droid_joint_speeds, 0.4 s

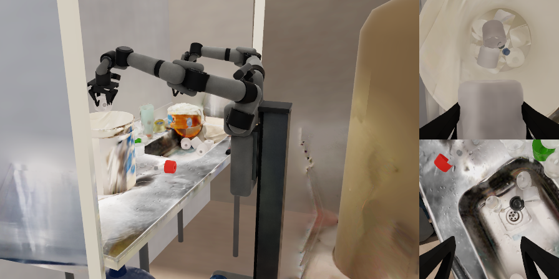R joints -91 75 -64 -94 45 54 -85, 440 -279 273, 4 56 -82, 76 -56 -35, 67. L joints -108 50 -74 -66 19 12 -93, 533 281 351, 14 -9 -99, -99 -4 -13, 46. Torso joints 609. Base. Camera -337 1697 796, 28 -90 -34, -96 -30 0

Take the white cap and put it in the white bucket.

[0.00, 0.00, 0.00, 0.00, 0.00, 0.00, 0.00, 0.24, 0.00, -0.20, -0.22, 0.01, -0.04, 0.49, -0.19, 0.64, 0.000, 0.000, 0.000, 0.000]
